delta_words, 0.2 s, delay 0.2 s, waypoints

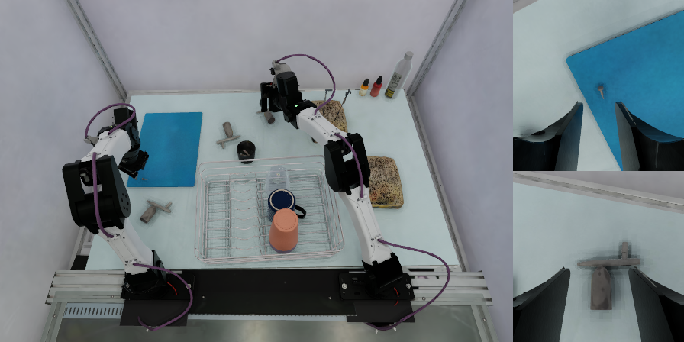R 24 871 814, -36 46 82, 93 17 31, 61. L -420 889 532, -43 89 16, 38 1 93, 33. Camera 952, -2 86 51, 100 3 0

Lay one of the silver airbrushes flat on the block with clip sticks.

R left 6 down 57 near 3 tipnear 4 cw 1 tipright 1 close 7 L right 0 tipaway 0 open 1
